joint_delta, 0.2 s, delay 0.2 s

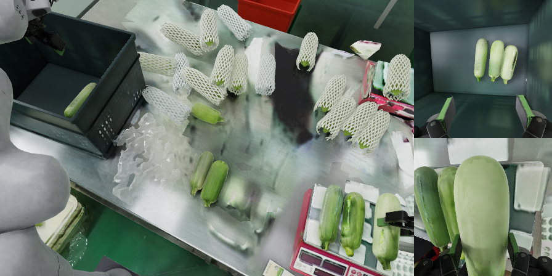R joints -15 16 -13 -112 23 114 -42, 525 -448 195, -2 36 -93, 5 -93 -36, 67. L joints 18 11 25 -89 -5 118 40, 533 715 444, 25 22 -94, 10 -97 -20, 88. Camera 160 -5 1032, 43 20 -88, 42 -91 0

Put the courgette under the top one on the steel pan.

R497534505491516539480460
